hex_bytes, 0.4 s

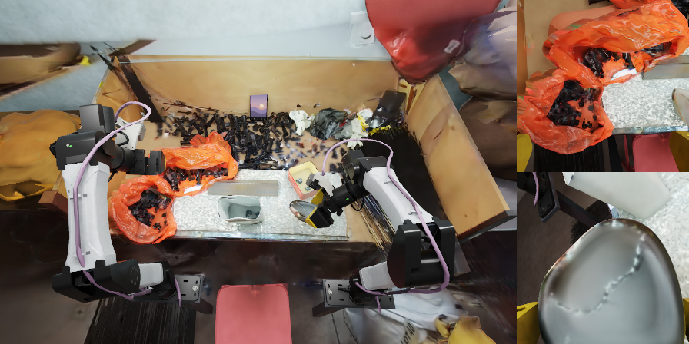R 151 766 324, -73 66 -16, 30 53 79, 92. L -327 621 406, 3 89 45, 100 -1 -5, 94. Camera 936, -1 85 52, 100 1 0

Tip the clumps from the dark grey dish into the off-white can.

6B897383076D7D55F82A3800800800800800800000
